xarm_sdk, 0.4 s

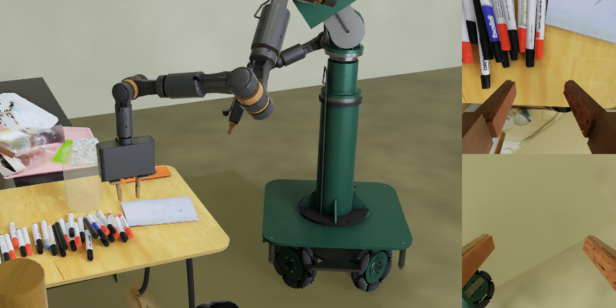R 402 -429 -64, 32 -3 -95, -4 -100 2, 72. L 589 614 131, 0 1 -100, -88 -48 -1, 39. Base. Camera 207 2115 887, 7 -92 -39, -100 -8 0
right.set_servo_cartesian([402.2, -428.9, -64.2, 178.7, -18.8, -1.6])
right.set_gripper_position(848)
left.set_servo_cartesian([589.1, 613.9, 131.3, -179.6, 0.2, -61.2])
left.set_gripper_position(460)
base.move(0.0, 0.0, 0.0)

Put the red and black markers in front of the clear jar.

right.set_servo_cartesian([402.3, -428.8, -64.2, 178.8, -18.8, -1.7])
left.set_servo_cartesian([589.1, 614.1, 131.2, -179.6, 0.2, -61.2])
left.set_gripper_position(449)
base.move(2.3, 20.0, 0.0)
